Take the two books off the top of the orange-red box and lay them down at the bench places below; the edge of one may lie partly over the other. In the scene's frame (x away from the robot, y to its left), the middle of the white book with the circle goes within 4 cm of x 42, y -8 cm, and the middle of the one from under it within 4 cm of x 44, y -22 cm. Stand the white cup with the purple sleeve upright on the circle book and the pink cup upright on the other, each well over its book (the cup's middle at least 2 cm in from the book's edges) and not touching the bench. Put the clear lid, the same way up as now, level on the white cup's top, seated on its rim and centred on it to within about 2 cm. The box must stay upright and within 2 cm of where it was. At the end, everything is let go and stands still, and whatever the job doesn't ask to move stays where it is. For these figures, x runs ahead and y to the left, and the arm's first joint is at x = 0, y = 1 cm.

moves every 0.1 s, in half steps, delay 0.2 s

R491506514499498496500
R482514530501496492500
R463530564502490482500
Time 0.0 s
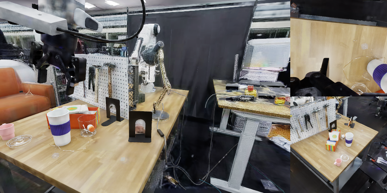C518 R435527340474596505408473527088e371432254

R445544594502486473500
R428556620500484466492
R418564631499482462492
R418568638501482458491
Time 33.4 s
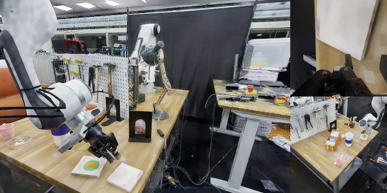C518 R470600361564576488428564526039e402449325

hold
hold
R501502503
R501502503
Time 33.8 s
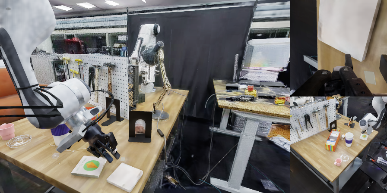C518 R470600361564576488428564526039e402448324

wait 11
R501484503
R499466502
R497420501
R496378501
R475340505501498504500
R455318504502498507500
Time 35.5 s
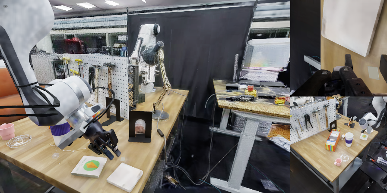C518 R472594363564576487428564526039e400445320

R418324514504498514500
R390336524506498521500
R361374535506500527500
R345404545505500529500
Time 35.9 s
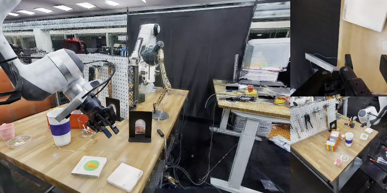C518 R465570368559580488424559527039e391435305

R338442554507500532500
R336468561506500533500
R341486565506500533505
R345492570506502533505
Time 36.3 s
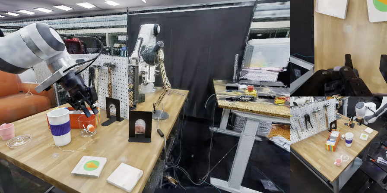C518 R437559379542591491414542530040e382430294

R350492576506502533505
R353490581506502533500
R358492585507502532500
R361496586507504532500
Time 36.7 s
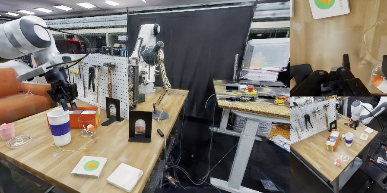C518 R411558389524597495408524531045e379430295

R383506576504504527500
R405514566503504522500
R445530548501502515500
R475540534499502508500
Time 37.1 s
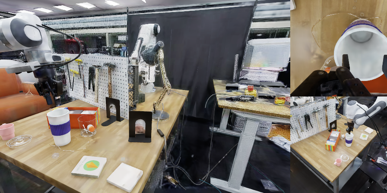C518 R391559399509600497406510533045e377431299

R498534525
R507522523
R509510524506502500500
R509502524506502500500
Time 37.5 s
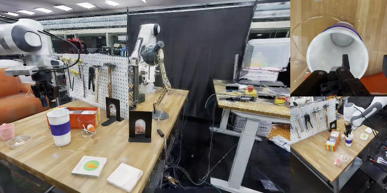C518 R389563399507600495406508532045e377432303

R508498521506502500500
R509498518
R509500511
R509502505
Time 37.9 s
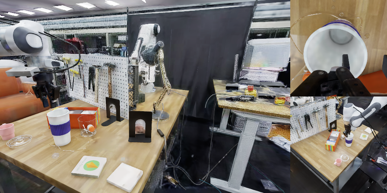C518 R389563402506600497406507533045e377433304

R506504502
hold
hold
hold
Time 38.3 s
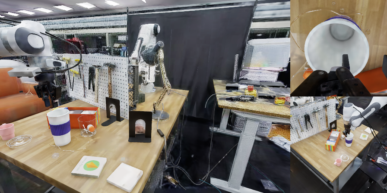C518 R390564403506600497406507533045e378433305

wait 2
R497512497
R493524496
R493536496
R491544495
R492546493
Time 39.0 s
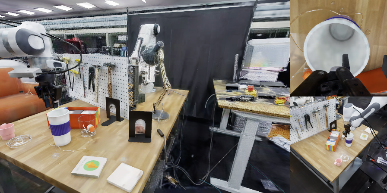C518 R390566403506600497406507533045e378434307

R492544493
R494538494
R494534494
R496522492
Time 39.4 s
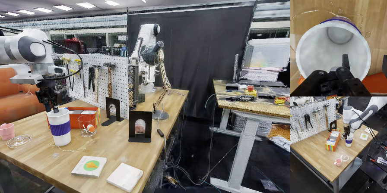C518 R389572403506600497406506533045e378435311

R496512492
R496506492
R496502492
R496500492
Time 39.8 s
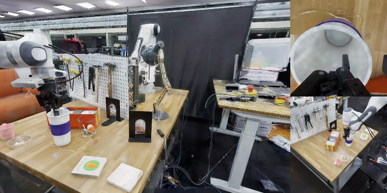C518 R389575403505600497406506533045e379436312

R496500492
R498500493
R497498495
R501496496
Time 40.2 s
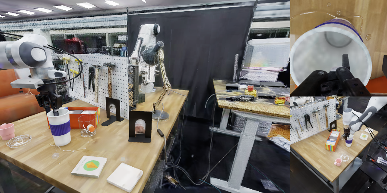C518 R389575403506600497406507533045e378436312

R501494496
R501494498
R501494498
R501496498
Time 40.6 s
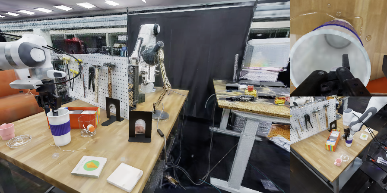C518 R388575402507600497406507534045e378436312

hold
hold
hold
hold
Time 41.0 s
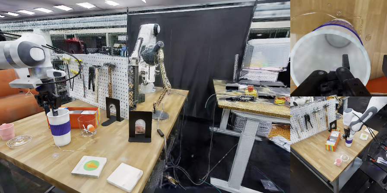C518 R388575402507600497406507534045e378436312

hold
R502500501500500500460
R502500501500500500460
R502500501500500500460
R502500501500500500468
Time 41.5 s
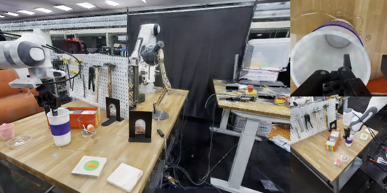C518 R388575402507600497406507534027e378436312

R502500501500500500478
R500498500500500500488
R500482500500500500492
R500464500500500500492
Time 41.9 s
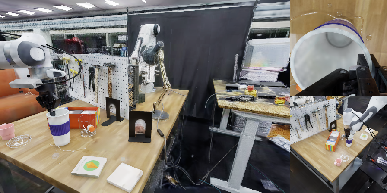C518 R389575402507600497406507534008e378435311

R509440490500500500492
R519420481
R548424454
R572436431
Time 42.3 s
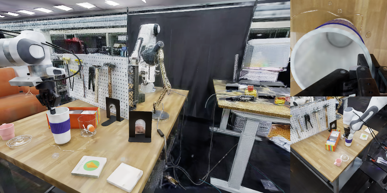C518 R390570402507600499406507534008e378434308

R602454404
R618466386
R625470378
R625470378
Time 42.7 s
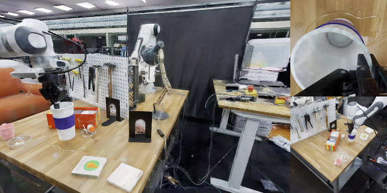C518 R406562391508600498407508536008e379431296

R624468380
R623466384499494502492
R609470396499494502492
R597476407499494502492
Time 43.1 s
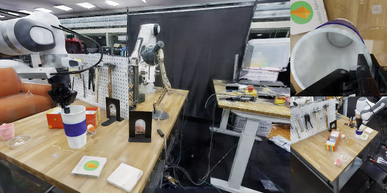C518 R426559374507600498407507536008e380429286

R565498435499494502492
R541516456497494501492
R519536479498494499492
R510548495501494498492
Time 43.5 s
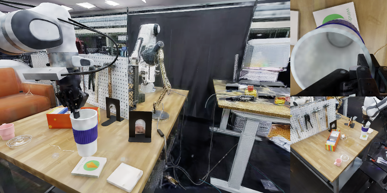C518 R436559363506600497407507536008e381429281

R511554504501494498492
R513558506
R517548507
R516540509
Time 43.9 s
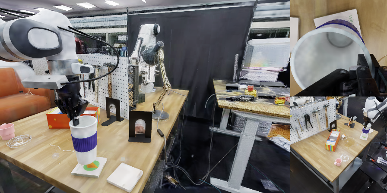C518 R435566362506600497407507535008e383429284

R516530509
R516524509
R514516509
R514510509
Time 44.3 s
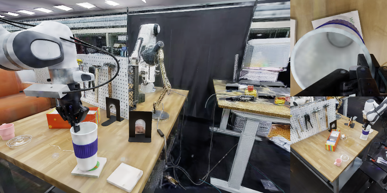C518 R435571362507600497407507535008e384429288

R514506509
R514504509
R514504509
R514504509
R511504506
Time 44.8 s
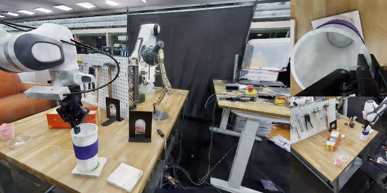C518 R435571362507600497406508535008e384429289

R509504505
R505506504
R505506504
R503506503
